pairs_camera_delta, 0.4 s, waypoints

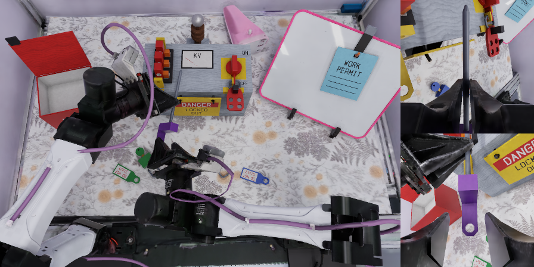R -76 24 695, -6 -89 44, 74 26 62, 44. L -70 -81 718, 70 -42 58, 63 -2 -78, 7. Camera 893, 0 -31 -95

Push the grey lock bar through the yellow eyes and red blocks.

R: position x=+0 y=-17 z=+10 rotation rx=+0.7 ry=+1.9 rz=-0.6 grip=-1 | L: position x=-1 y=+1 z=+2 rotation rx=-0.5 ry=-0.2 rz=-0.1 grip=-7
